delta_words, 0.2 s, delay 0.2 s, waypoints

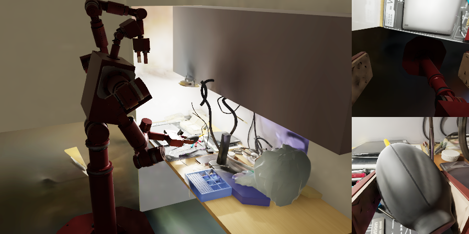R 79 781 1748, 92 25 29, 30 1 -95, 45. L -208 383 2069, 5 100 -6, 56 -8 -82, 74. Camera 858, 0 34 94, 100 0 0

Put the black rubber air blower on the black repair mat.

R left 44 near 84 ccw 6 tipleft 1 close 11 L left 82 up 52 near 1 tipnear 14 ccw 16 tipright 8
